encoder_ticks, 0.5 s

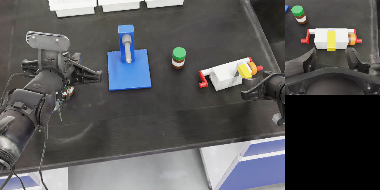R joints -10 99 -51 -87 -16 -106, 446 -315 130, 75 14 -65, 19 -98 1, 53. L joints -19 95 -71 5 10 -5, 478 145 259, 83 -27 -48, 31 95 0, 6. Camera 13 50 819, 52 -7 -85, -14 -99 0
1936,3172,1467,1055,1864,841,53,1828,3124,1242,2100,2160,1988,6

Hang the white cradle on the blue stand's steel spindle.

1955,3233,1420,1083,1878,821,48,1828,3124,1242,2100,2160,1988,6
